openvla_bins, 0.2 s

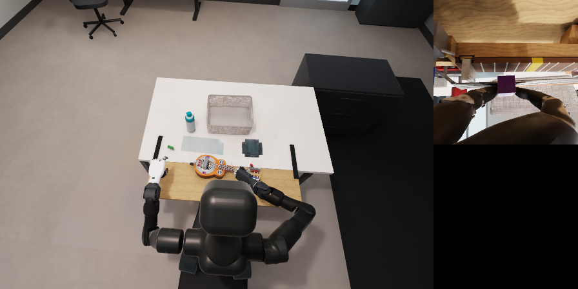R 151 158 1310, 6 -35 93, -99 -13 1, 18, tips -16 97 166, -15 140 177, -33 104 137, -39 104 115, -53 104 115. L -290 116 1219, 45 -1 89, 10 -99 -6, 55, tips 41 99 150, 42 175 146, 50 116 106, 63 116 91, 86 113 82. Camera 1286, 2 -52 -86

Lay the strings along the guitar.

127 128 129 128 126 129 0 128 128 128 128 128 128 128 128 128 128 128 128 128 128 128 128 128 128 128 128 128 247 128 128 128 128 128 128 128 128 128 128 128 128 128 128 128
